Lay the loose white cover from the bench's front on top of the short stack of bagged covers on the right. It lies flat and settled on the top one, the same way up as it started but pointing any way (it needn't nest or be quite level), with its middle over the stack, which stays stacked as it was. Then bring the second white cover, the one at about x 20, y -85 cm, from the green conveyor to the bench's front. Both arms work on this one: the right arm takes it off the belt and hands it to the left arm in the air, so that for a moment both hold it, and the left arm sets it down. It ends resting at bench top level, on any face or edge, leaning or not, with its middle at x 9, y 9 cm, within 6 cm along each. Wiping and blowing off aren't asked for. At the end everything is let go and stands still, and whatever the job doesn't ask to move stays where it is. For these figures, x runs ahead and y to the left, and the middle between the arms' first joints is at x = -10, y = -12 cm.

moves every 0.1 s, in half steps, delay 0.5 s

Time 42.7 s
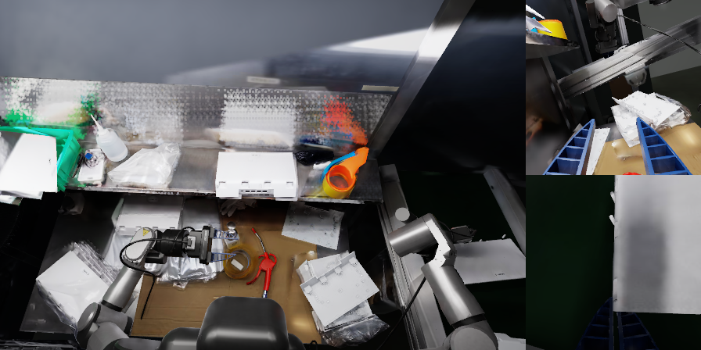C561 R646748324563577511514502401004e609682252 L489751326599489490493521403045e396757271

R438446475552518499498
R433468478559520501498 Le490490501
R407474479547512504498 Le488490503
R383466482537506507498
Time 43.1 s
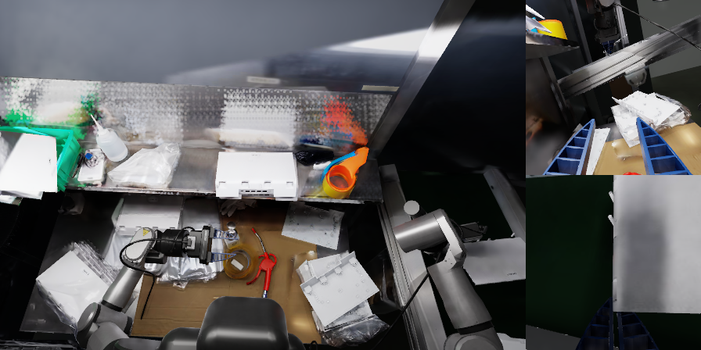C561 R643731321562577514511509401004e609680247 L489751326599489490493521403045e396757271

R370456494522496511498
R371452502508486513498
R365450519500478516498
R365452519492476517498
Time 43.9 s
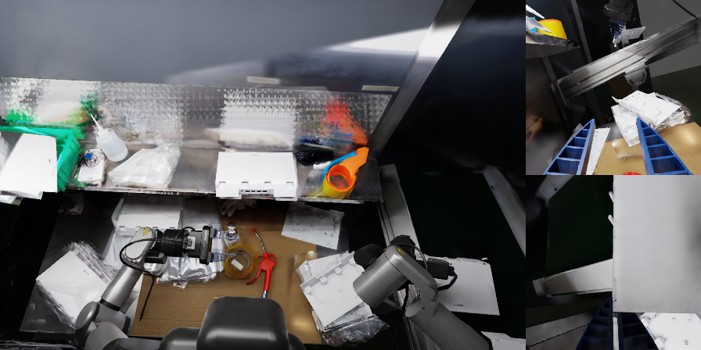C561 R599719312551578535496543410004e607675243 L489751326599489490493521403045e395755271

R497488508
R497490506
R499490506
R499490506
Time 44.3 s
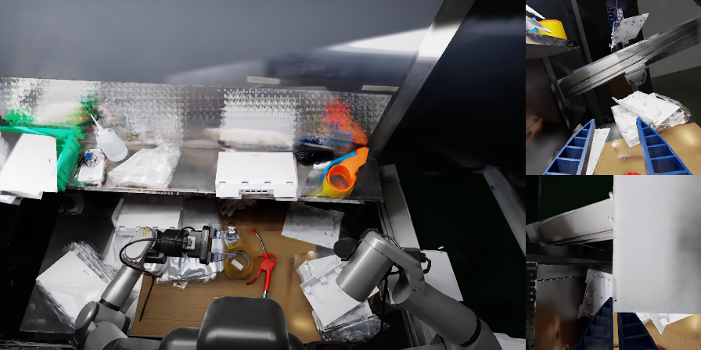C561 R579713314538586535502537407004e604671253 L489751326599489490493521403045e395755272

R499494506
R500496504
hold
hold
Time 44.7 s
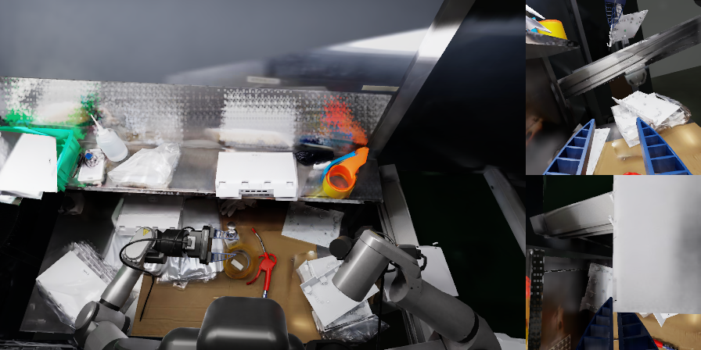C561 R579713314538585536503538407004e603670254 L489751326599489490493521403045e395755272

hold
hold
R468488504499494508498
R436476506498488514498
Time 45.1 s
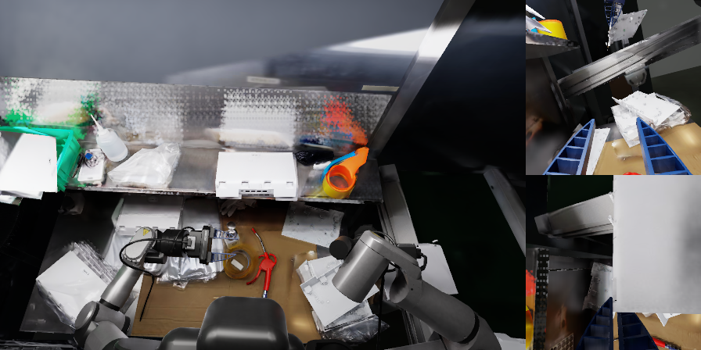C561 R579712315537585537503539408004e603669254 L489751326599489490493521403045e395755272

R397462513495478523498
R373456514494474531498
R361464513495476543498
R358476512492478549498e482510551
R366492507489484554497e496526547
R369508502485486560498
R381516501483488561498 L473506507501498494500
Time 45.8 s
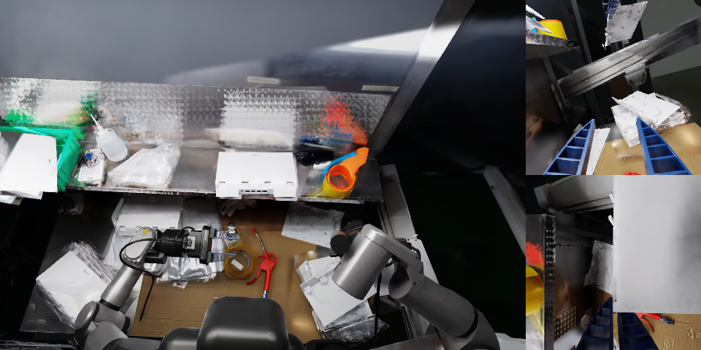C561 R558704316513592538508537408004e600668260 L489751326599489490493521403045e395755272

R391516502483490561497 L447514513500498486500
R395516501483492559498 L479510513498496482500
R395518499483494559497 L525500509498498480500
R417518498486494546498 L548490500499500488500e525514509
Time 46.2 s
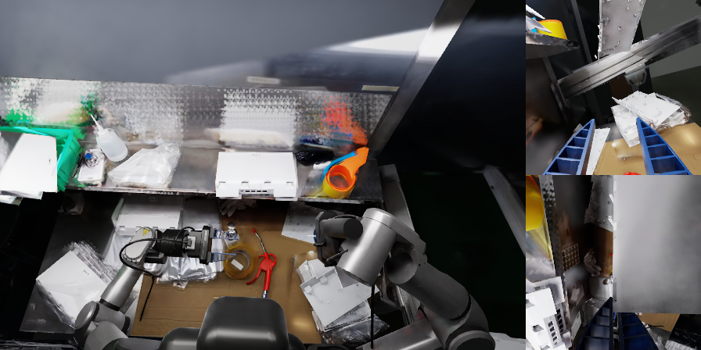C561 R530702318471590531504534406004e599670265 L488751326599489490493522403045e395756271

R441520497488496534497e511534511 L554488495e513504508
R469514498494498517498e507524509 L533490494
R487510494497498504498 L511496495
R491504493
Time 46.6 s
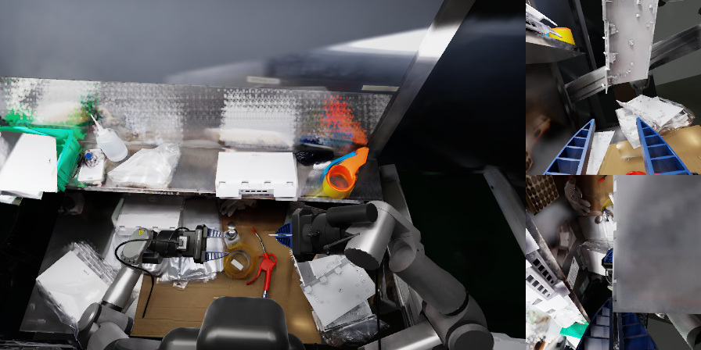C561 R508704319434572520498525403004e602676265 L487752328597478492497522403045e398758271

R491504493
R493504495
R493504495
R496504497
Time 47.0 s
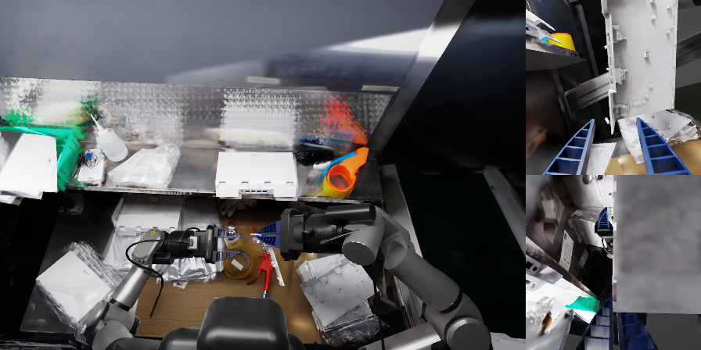C561 R503706319426565518495522403004e604680265 L492750328597477492497522403045e400759272

R496502497
hold
hold
hold
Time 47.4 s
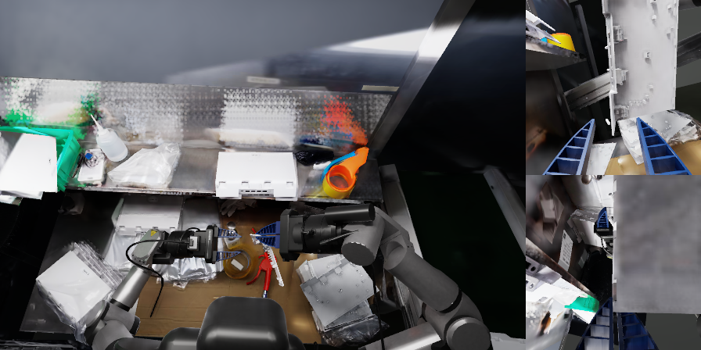C561 R503706319426565518496522403004e604680265 L492750328597477492497522403045e400759272

hold
L522494501500500498488
L544488500500502498488
L560482496500504498483
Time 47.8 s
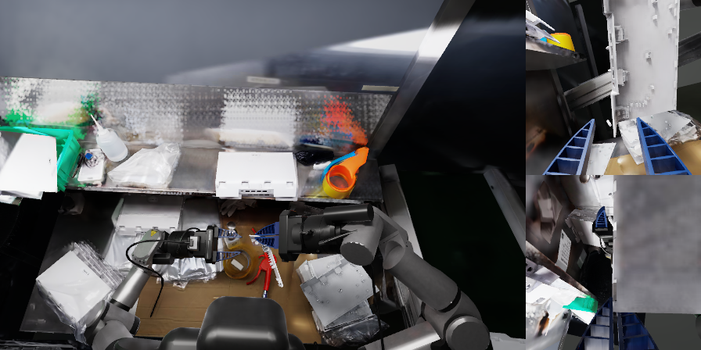C561 R502706318426565517496521402004e604680266 L493750328597477492497522403045e401759273

L564480496502502498489
L550484494502502498491
L532490494
L514496498500500500478
L506498499500500500480
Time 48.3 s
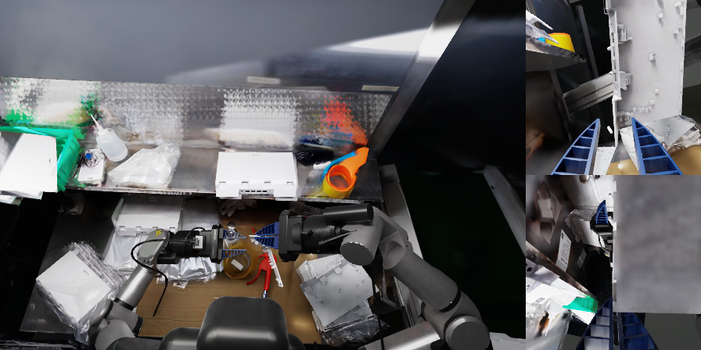C561 R502706318426565517496521402004e603680266 L501748328597476492497522402026e404760274

L502498500500500500492
hold
hold
hold
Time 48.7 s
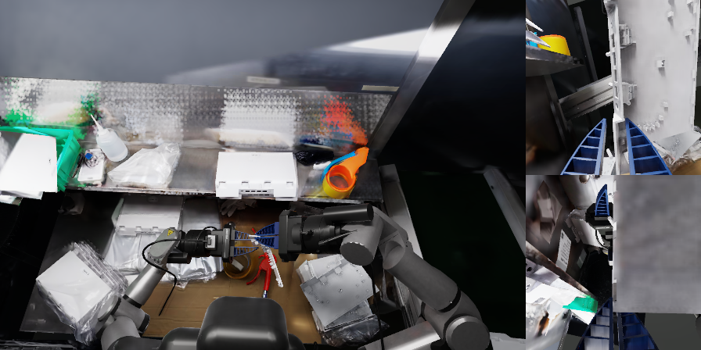C561 R502706318426565517496521402004e603680266 L507747327596475491497522403008e407761275

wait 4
R500500500500500500533
R500500500500500500534
R500500500500500500525
R500500500500500500506
hold
hold
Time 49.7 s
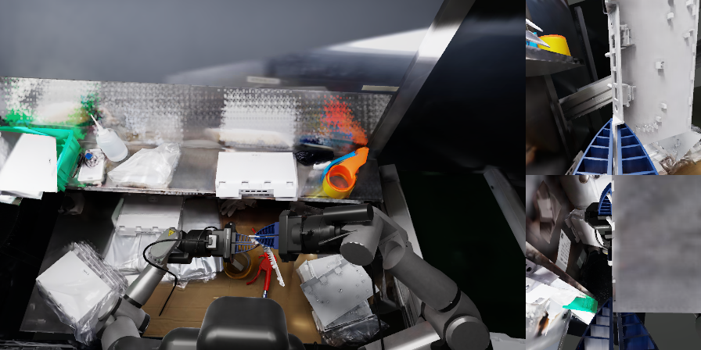C561 R502706318426565517496521402021e603680266 L507746327596475491497522402004e407761275

hold
R526478495 L484528498
R549458490 L467556496
R562446496 L438572490492498517497
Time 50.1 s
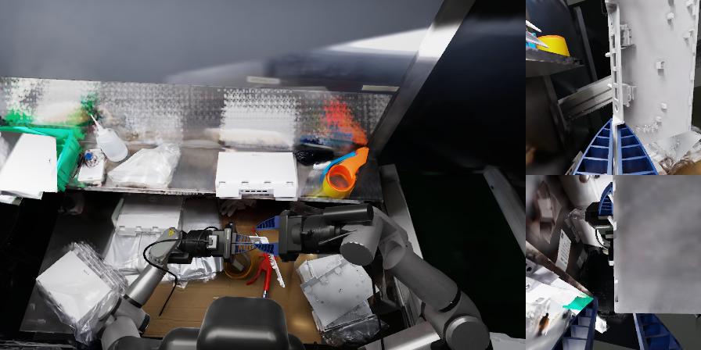C561 R502706318426565517496521402036e604679265 L507746327596475491497522403004e406761275

R560450496 L415570482484498534497
R538470499 L402558474482498549497
R517486504 L403546470478498553497
R506496503 L405538468479498555497e409420465
R506498503 L405538468481498555497e424416469
R506498501 L403534468481498555497
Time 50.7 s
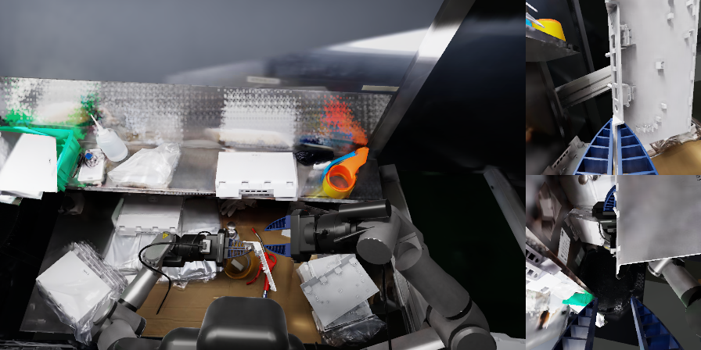C561 R511698315426565515498520402036e605678261 L496759325599486492494517402004e399758271

R506498501 L401538468479498555497
R506500501 L403538468481498555497
L403538466479500555497
L403534466479500555497
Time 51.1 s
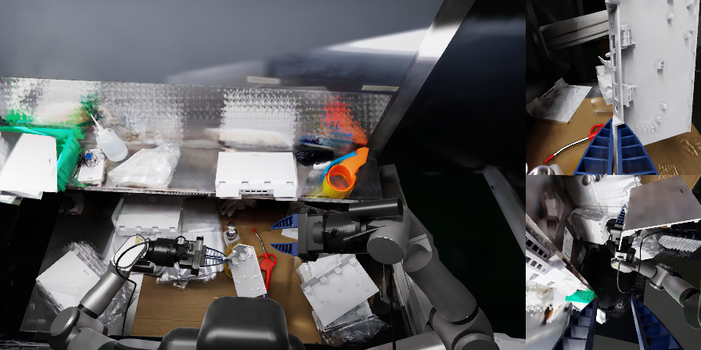C561 R512696316426565516497521402036e605678260 L474769318596528492493495400004e379740265

L403534470479498555497
L403534468479500555497e497454508
L403534468479500555497
L410548471482500549497
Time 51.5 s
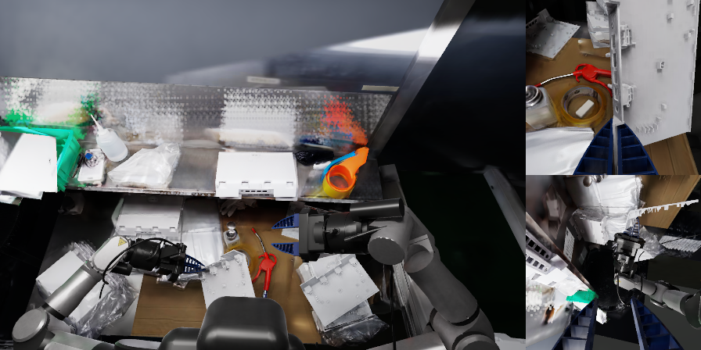C561 R513696316426565517496521402036e606678259 L454778312578561486500478402004e371722263

L416562470483500544497
L440580475489500526497
L466590482495500509497
L480586484e504524503
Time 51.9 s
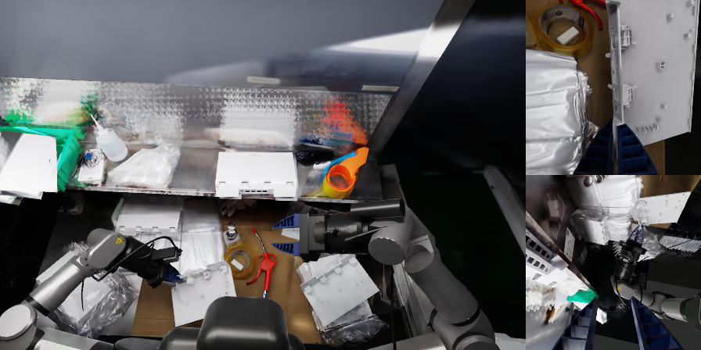C561 R513696316426565517496521402036e606678259 L434786305549584475513465407004e370714265

L488572487e505520505
L496544497
L500528498
L500514498
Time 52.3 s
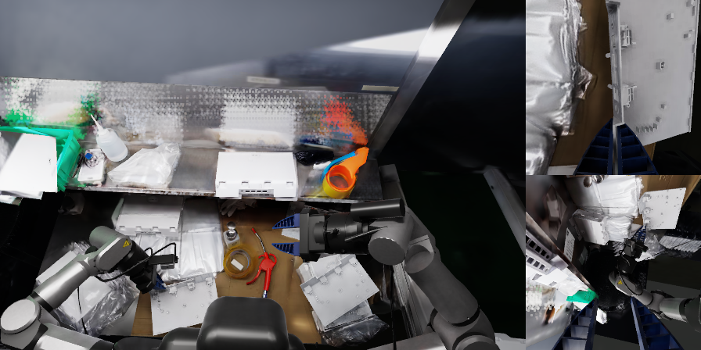C561 R513696316426565517496521402036e606678259 L422802301535589470519463409004e371716267

L500506498
hold
hold
L500502498500500500533
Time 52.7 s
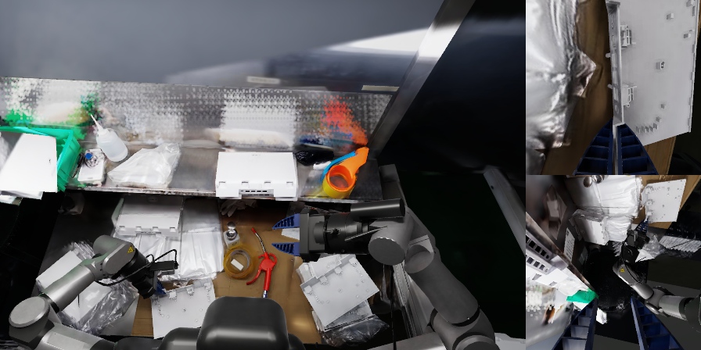C561 R513696316426565517496521402036e606678259 L421810300535589470519462409004e372719267

L500502498500500500533
L500502498500500500524
L500502498500500500505
hold
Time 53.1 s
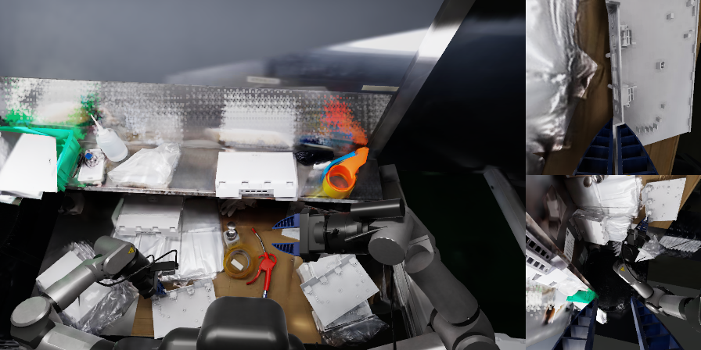C561 R513696316426565517496521402036e606678259 L421810300535589470519462409008e372720267

hold
hold
L489478505
L477458513
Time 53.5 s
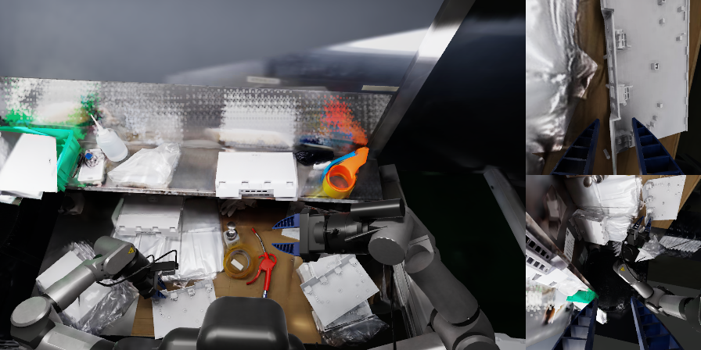C561 R513696316426565517496521402036e606678259 L421811300535589470519462409035e372719267

L463432525
L455418530
L461430527
L472448522
L487472512e501474506
L495488509e501482506
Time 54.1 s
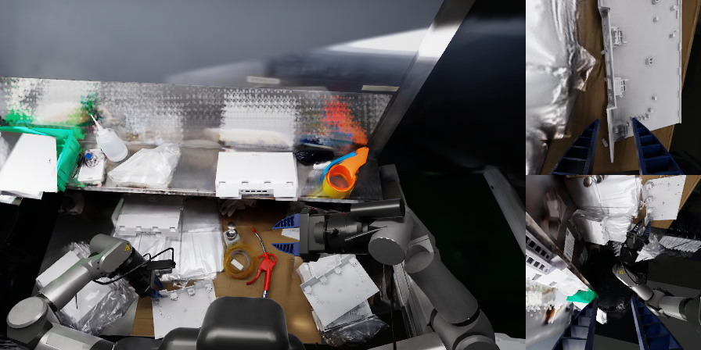C561 R513696316426565517496521402036e606678259 L416801302535588469518461410035e371715267

L498498502
hold
hold
hold
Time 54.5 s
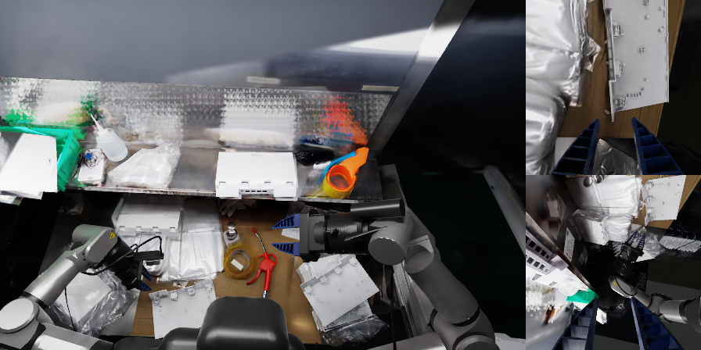C561 R513696316426565517496521402036e606678259 L412793305535589470519462409035e370710266

hold
hold
hold
hold
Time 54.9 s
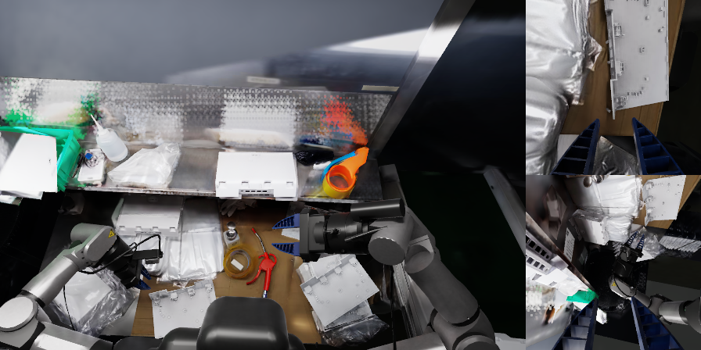C561 R513696316426565517496521402036e606678259 L412793305535589470519462409035e371708267

hold
hold
hold
hold
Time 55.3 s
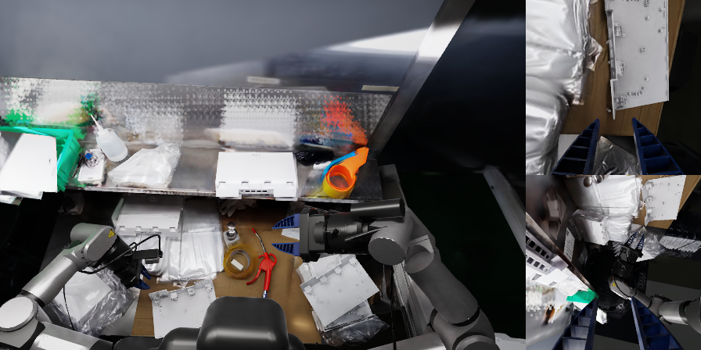C561 R513696316426565517496521402036e606678259 L412793305535589470519462409035e371708267

hold
hold
hold
hold
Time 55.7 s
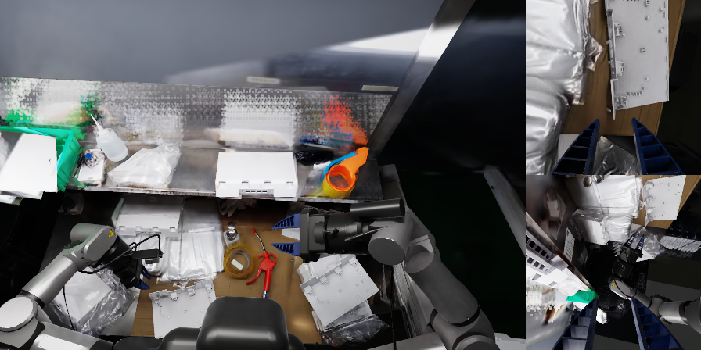C561 R513696316426565517496521402036e606678259 L412793305535589470519462409035e371708267

hold
hold
hold
hold
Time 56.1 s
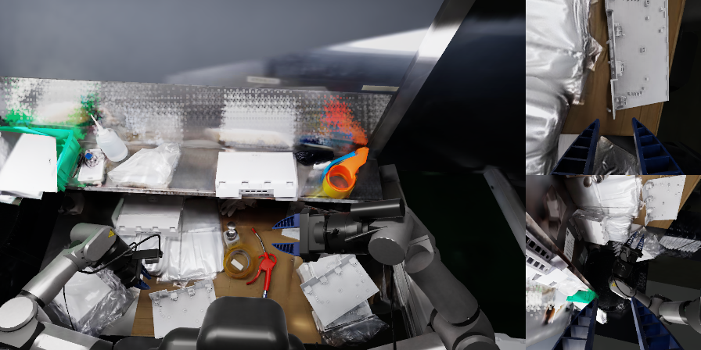C561 R513696316426565517496521402036e606678259 L412793305535589470519462409035e371708267

done
